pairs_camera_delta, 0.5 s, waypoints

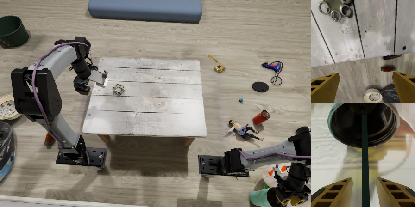R 548 410 757, -5 95 30, 100 5 -2, 34. L -308 -88 868, -1 46 89, -18 87 -45, 77. Camera 1137, 1 -45 -89

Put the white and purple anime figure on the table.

R: position x=+0 y=-6 z=-1 rotation rx=+0.0 ry=-0.1 rz=-0.1 grip=-1 | L: position x=-1 y=+0 z=-6 rotation rx=+0.3 ry=+0.0 rz=+0.1 grip=+2
